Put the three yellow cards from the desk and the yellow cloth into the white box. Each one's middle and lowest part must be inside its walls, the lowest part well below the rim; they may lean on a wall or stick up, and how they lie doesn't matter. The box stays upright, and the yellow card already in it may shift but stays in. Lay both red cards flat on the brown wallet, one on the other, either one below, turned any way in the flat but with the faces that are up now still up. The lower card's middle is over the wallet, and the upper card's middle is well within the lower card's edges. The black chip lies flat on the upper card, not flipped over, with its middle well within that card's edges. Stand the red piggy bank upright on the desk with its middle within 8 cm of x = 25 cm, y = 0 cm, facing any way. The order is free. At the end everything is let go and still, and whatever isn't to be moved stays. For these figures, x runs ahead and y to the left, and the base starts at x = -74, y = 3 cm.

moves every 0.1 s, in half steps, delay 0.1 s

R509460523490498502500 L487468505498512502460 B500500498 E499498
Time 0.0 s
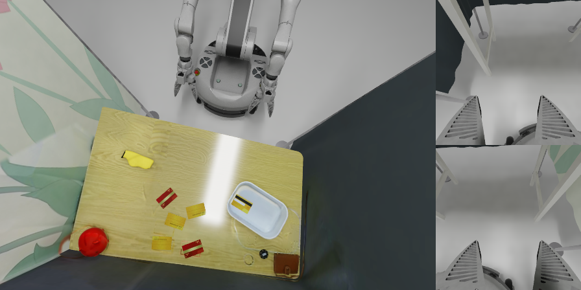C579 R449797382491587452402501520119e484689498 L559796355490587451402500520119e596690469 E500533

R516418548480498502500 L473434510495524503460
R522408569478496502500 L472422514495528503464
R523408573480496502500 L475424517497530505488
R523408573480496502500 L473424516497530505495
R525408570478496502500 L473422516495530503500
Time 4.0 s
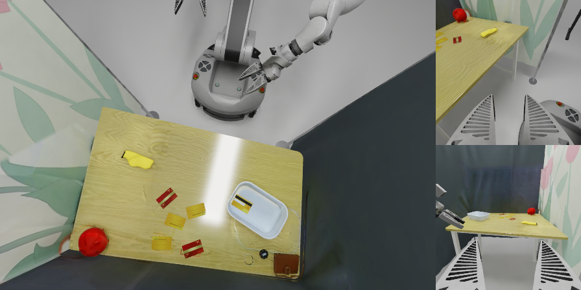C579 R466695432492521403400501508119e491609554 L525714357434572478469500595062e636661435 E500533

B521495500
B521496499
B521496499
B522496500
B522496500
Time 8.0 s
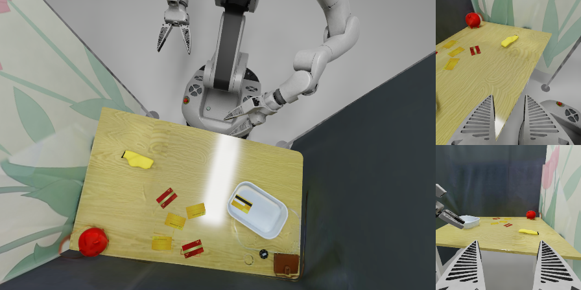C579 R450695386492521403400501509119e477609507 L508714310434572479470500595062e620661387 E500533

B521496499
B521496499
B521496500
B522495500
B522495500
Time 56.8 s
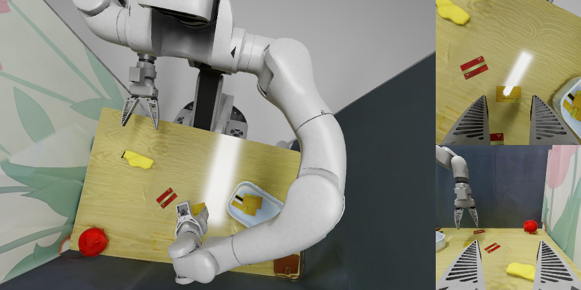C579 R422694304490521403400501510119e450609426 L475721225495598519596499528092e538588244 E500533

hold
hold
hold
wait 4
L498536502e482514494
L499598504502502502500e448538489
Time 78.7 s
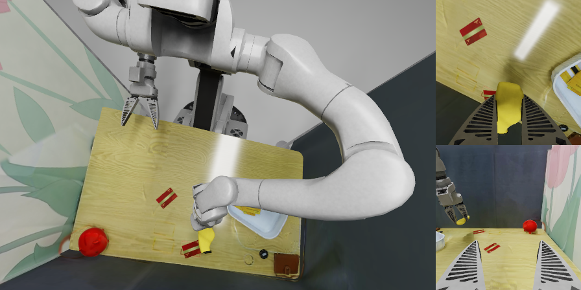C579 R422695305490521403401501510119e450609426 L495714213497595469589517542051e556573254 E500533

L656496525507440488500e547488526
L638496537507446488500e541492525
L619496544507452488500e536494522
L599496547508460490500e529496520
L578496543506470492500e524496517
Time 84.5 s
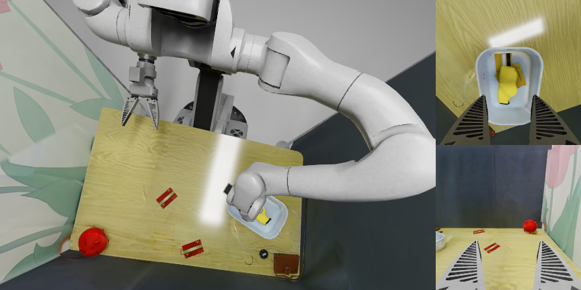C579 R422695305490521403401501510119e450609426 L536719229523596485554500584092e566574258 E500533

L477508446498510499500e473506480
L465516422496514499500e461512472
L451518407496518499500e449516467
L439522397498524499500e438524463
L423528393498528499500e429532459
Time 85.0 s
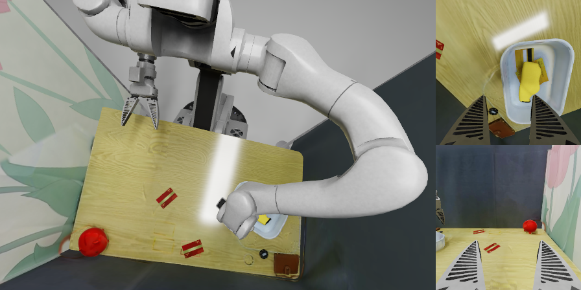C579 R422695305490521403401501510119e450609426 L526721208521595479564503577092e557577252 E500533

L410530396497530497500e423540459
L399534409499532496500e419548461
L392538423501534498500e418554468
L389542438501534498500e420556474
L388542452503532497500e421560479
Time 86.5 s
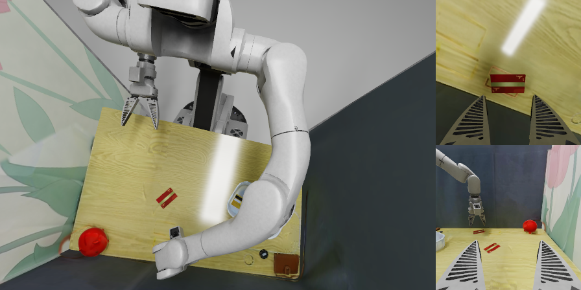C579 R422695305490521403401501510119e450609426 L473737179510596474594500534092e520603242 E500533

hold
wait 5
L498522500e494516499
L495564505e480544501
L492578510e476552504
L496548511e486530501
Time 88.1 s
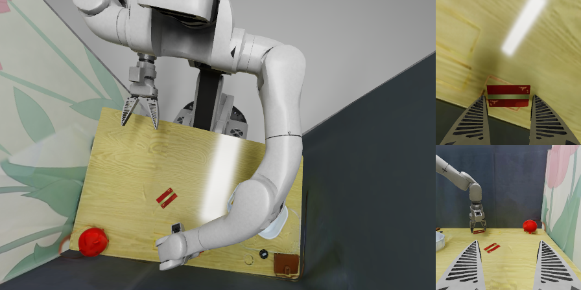C579 R422695305490521403401501510119e450609426 L473747180510596473594499534092e517610243 E500533

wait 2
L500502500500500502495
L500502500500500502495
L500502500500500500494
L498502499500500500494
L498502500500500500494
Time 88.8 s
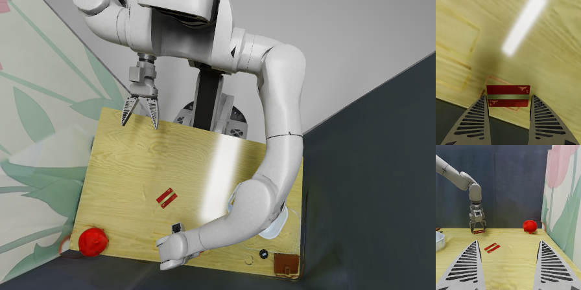C579 R422694304490521403401501510119e450609426 L473747180510596473594500534084e517610243 E500533

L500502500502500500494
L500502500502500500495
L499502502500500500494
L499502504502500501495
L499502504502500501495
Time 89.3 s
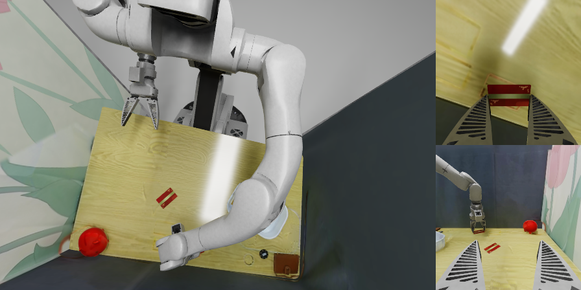C579 R422694304490521403401501510119e450609426 L473747180510596473594500534080e517610243 E500533

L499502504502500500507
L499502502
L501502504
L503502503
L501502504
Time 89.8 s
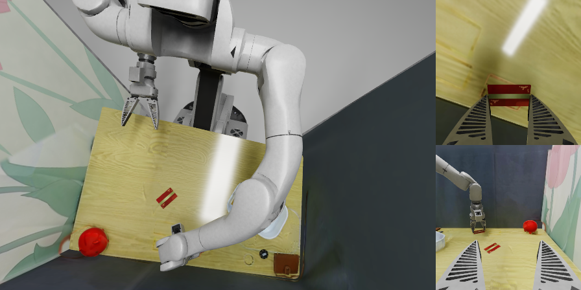C579 R422694304490521403401501510119e450609426 L473747180510596474594500534080e518608243 E500533

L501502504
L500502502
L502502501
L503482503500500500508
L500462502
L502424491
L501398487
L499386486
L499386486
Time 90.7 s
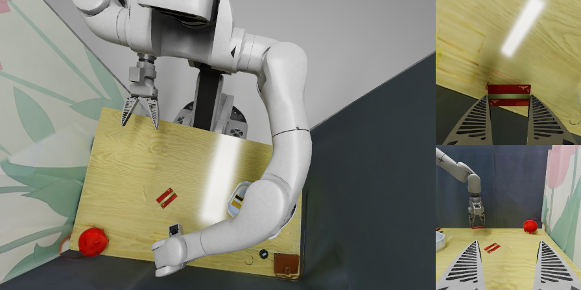C579 R422694304490521403401501510119e450609426 L473730182510596475594499534080e521600243 E500533

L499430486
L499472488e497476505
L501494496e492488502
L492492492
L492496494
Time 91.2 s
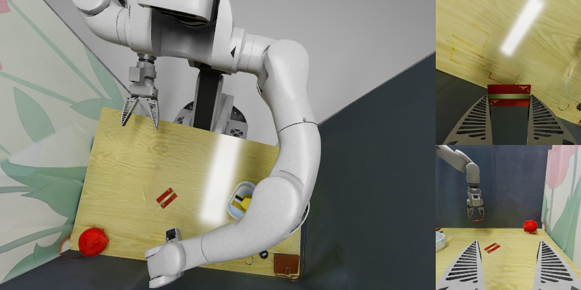C579 R422694304490521403401501510119e450609426 L474722181511596474594499535080e523592244 E500533

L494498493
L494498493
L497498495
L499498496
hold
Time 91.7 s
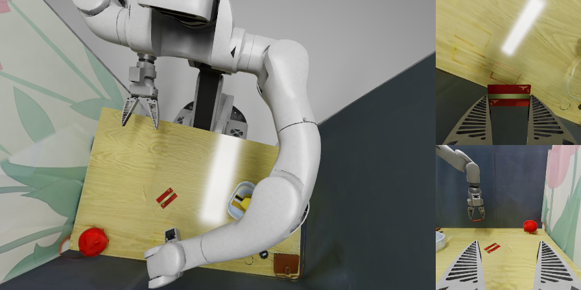C579 R422694304490521403401501510119e450609426 L473721180510596474594500534080e524592244 E500533

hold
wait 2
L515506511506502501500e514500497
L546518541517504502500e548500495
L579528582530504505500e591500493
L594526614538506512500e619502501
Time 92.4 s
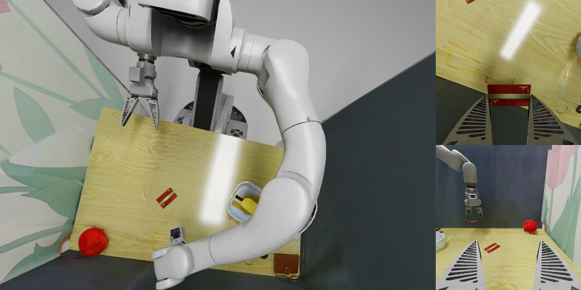C579 R422694304490521403401501510119e450609426 L480724189507598484595498531080e532592244 E500533

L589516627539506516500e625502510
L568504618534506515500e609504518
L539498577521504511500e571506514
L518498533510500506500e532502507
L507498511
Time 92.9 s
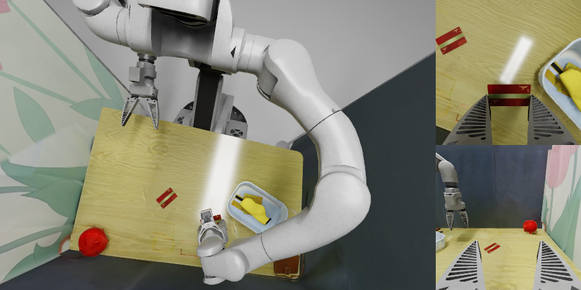C579 R422694304490521403401501510119e450609426 L494726212497600507596501526080e553592246 E500533

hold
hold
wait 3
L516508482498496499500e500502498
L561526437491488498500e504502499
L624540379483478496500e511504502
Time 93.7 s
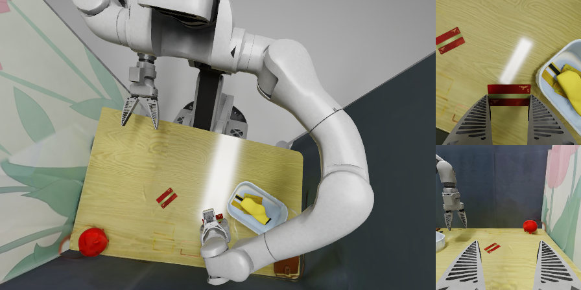C579 R422694304490521403401501510119e450609426 L500729208497600505595501530080e555592246 E500533

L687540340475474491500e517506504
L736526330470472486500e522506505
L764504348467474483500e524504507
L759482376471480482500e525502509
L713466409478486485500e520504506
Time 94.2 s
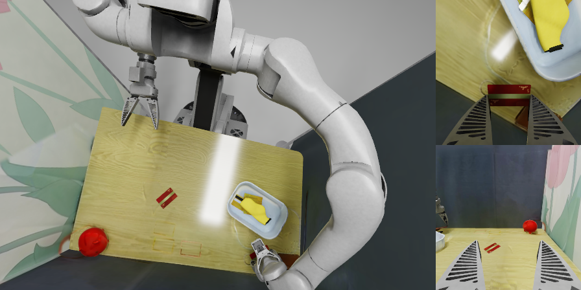C579 R422694304490521403401501510119e450609426 L559735171510598482586500551080e559594247 E500533

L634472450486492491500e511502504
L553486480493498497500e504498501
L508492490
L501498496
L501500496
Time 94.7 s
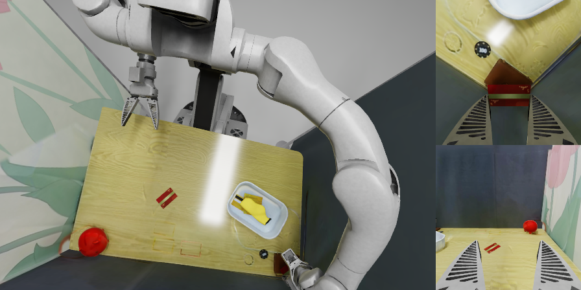C579 R422694304490521403401501510119e450609426 L576732165515596477584500554080e561594248 E500533

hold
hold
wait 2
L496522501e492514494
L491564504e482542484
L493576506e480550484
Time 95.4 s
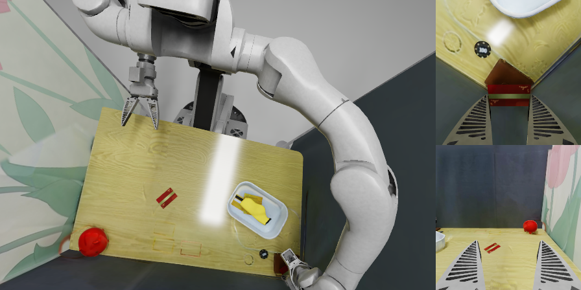C579 R422694304490521403401501510119e450609426 L576736165514596476585501553080e560596248 E500533

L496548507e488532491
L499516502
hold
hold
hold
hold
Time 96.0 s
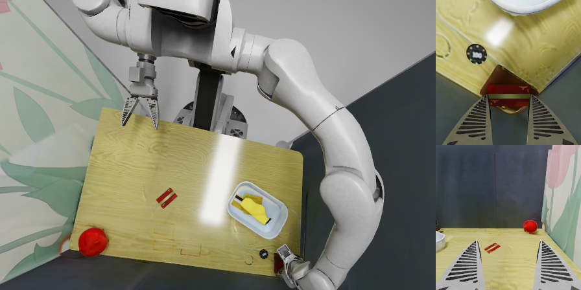C579 R422694304490521403401501510119e450609426 L575742166515596477585500553080e558601246 E500533

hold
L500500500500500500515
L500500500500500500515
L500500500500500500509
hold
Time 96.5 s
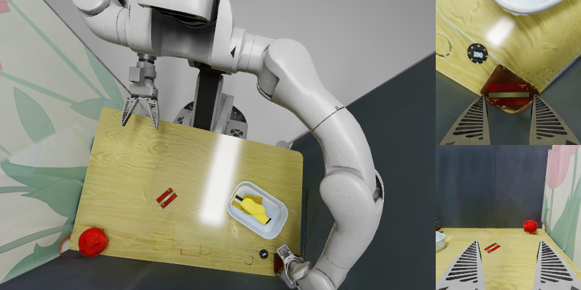C579 R422694304490521403401501510119e450609426 L575742166515596476584500554094e558600246 E500533

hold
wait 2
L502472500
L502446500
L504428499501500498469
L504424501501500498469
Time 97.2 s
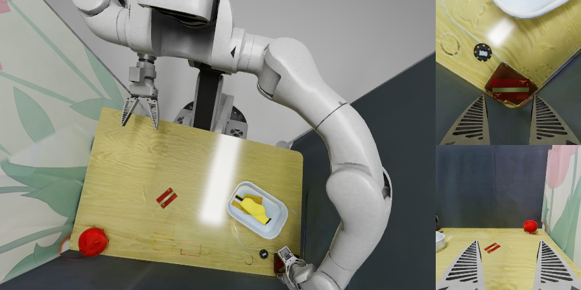C579 R422694304490521403401501510119e450609426 L575733165515596476585500553076e561595248 E500533

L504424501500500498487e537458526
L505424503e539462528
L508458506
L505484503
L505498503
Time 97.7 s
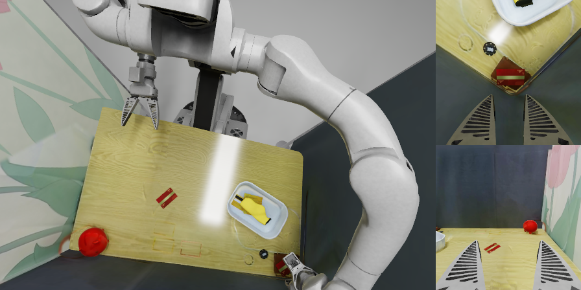C579 R422694304490521403401501510119e450609426 L574720165514596475584501554062e566587252 E500533

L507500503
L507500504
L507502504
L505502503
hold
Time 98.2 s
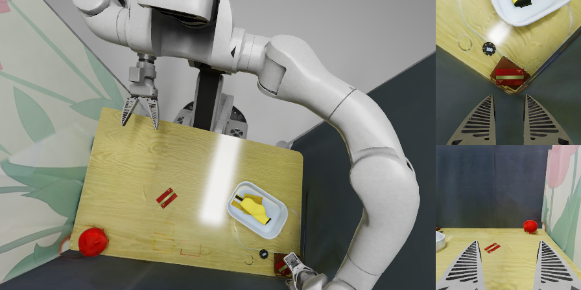C579 R422694304490521403401501510119e450609426 L575720165515596476584500554062e565587252 E500533

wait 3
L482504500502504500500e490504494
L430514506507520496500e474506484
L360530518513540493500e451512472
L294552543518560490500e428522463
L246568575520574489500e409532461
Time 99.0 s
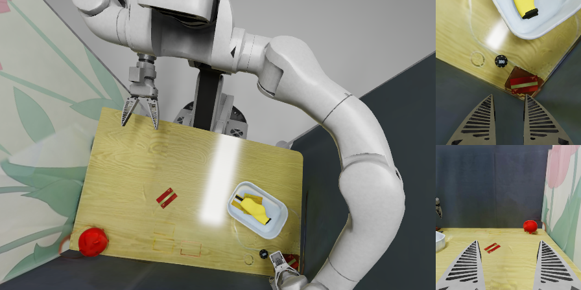C579 R422694304490521403400501510119e450609426 L549723167513597478595493530062e557589248 E500533

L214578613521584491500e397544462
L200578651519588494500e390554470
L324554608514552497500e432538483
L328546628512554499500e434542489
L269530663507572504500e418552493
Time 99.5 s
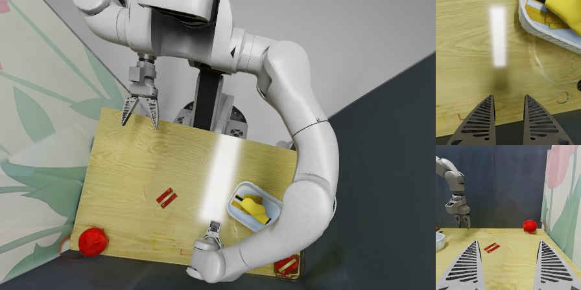C579 R422694305490521403401501510119e450609426 L487735192506598483594489468062e535598242 E500533

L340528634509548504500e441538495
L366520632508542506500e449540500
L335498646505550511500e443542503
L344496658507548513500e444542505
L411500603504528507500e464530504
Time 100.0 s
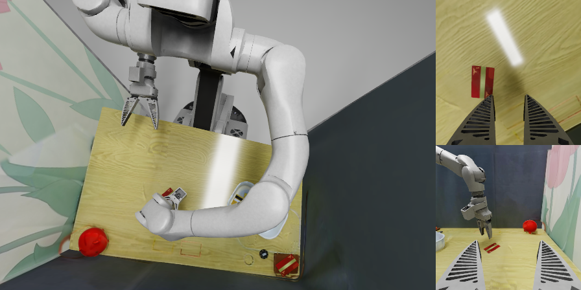C579 R422694305490521403401501510119e450609426 L442736228490599488571499429062e522607242 E500533

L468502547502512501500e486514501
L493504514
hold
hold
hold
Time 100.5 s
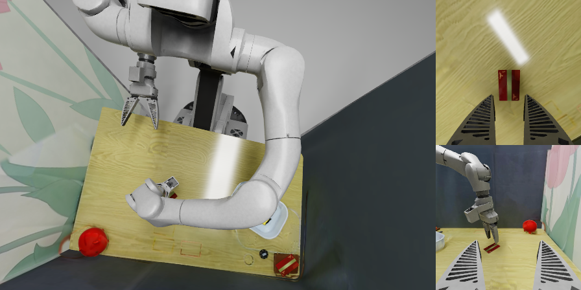C579 R422694305490521403401501510119e450609426 L438736234488599489567500425062e518611242 E500533

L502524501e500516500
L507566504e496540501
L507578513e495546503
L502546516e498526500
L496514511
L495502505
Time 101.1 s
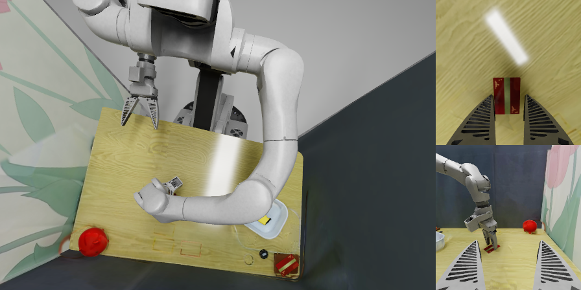C579 R422694305490521403401501510119e450609426 L440747234489599489566499425062e518616243 E500533

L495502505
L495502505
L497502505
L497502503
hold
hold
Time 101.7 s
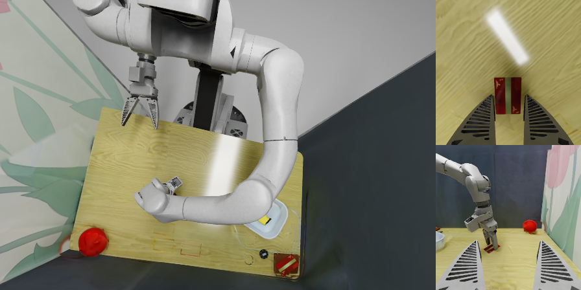C579 R422694304490521403401501510119e450609426 L440747234489599489567499425062e518616243 E500533

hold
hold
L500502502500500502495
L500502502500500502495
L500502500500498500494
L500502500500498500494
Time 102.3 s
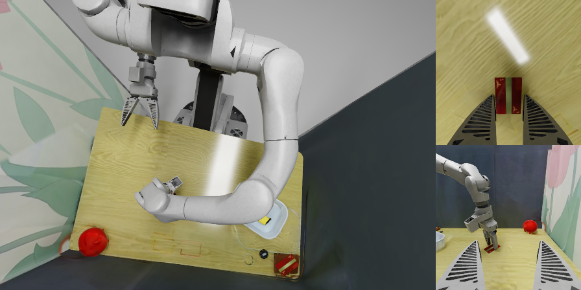C579 R422694304490521403401501510119e450609426 L440747234488599489567500426057e518616243 E500533

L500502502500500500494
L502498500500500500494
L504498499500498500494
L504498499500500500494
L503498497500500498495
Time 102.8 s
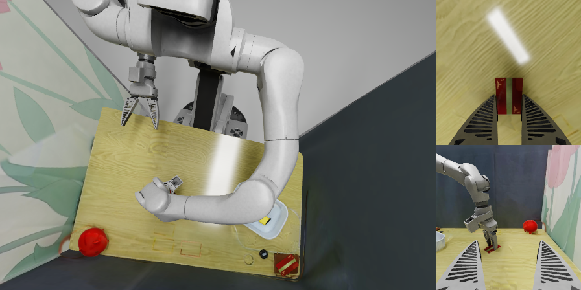C579 R422694304490521403401501510119e450609426 L440747235488599489567500426050e519616243 E500533

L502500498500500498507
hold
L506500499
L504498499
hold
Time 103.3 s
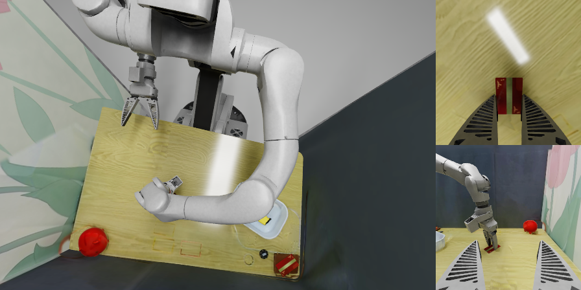C579 R422694304490521403401501510119e450609426 L440747235488599489567500426050e519616243 E500533

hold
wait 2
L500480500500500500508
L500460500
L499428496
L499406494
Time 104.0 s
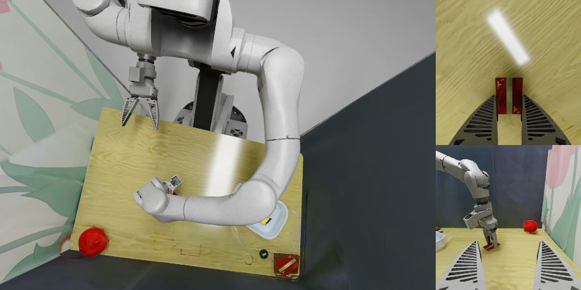C579 R422694304490521403401501510119e450609426 L440739236489599490567500426050e520611242 E500533

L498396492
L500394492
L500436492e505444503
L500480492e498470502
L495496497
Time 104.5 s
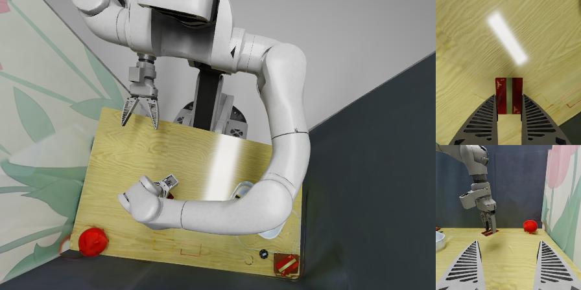C579 R422694304490521403401501510119e450609426 L441721234489599488567498426050e523600242 E500533

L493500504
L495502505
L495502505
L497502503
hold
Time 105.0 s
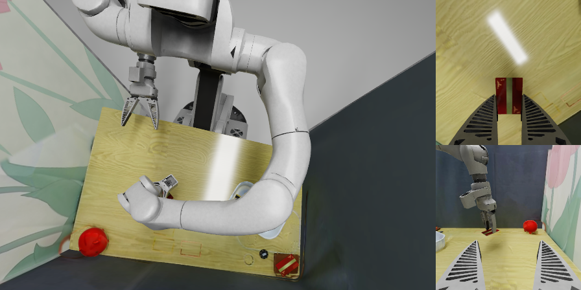C579 R422694304490521403401501510119e450609426 L440721235489599489567499426050e523599243 E500533

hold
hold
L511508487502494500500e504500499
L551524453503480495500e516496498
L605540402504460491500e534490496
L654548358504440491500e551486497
